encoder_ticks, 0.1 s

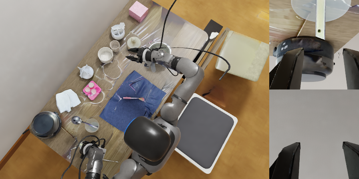R joints -103 -109 127 -6 -80 12 -18, 324 -291 229, 88 25 -41, -27 96 1, 32. L joints -70 91 -86 -40 56 4 -57, 262 201 111, 56 16 -82, -27 96 1, 30. Camera 56 49 1202, 14 -20 -97, -82 -57 0
872,811,3489,1977,1135,2185,1842,32,1250,3089,1065,1593,2682,2089,1395,30

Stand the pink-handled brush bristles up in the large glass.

872,811,3489,1977,1135,2185,1842,32,1161,3116,1123,1515,2498,2045,1317,30
